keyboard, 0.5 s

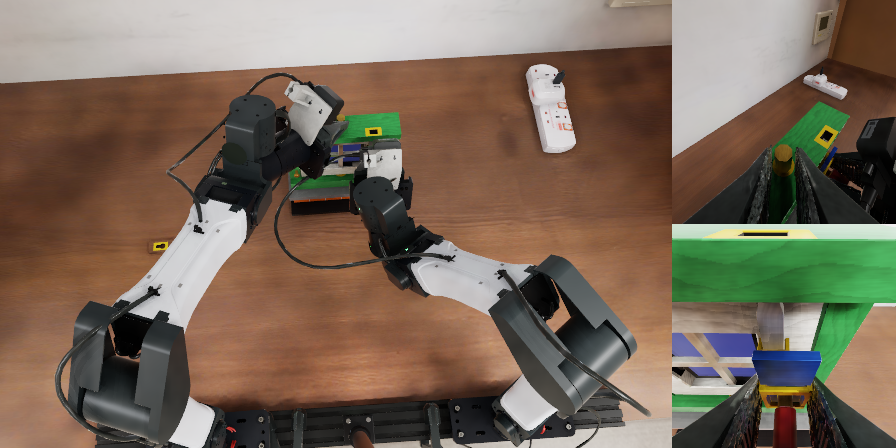R 64 761 407, -6 37 93, 100 0 7, 33. L -1 656 423, 67 35 66, 70 2 -72, 17. Camera 909, 0 93 36, 100 1 0

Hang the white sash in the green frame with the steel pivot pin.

R> a1 z21 L> r5 w2 z17
